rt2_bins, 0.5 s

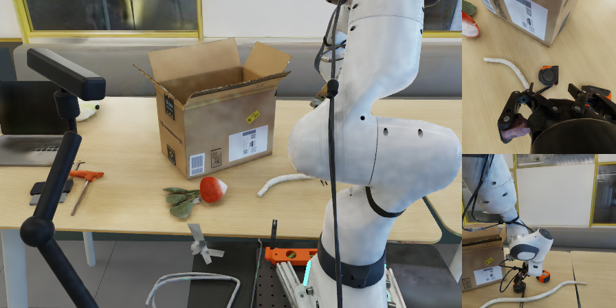R 593 -32 84, 20 43 -88, 91 -41 0, 88. Camera -547 189 728, 86 5 -51, 5 -100 0

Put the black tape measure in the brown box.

0 138 146 89 136 126 125 0
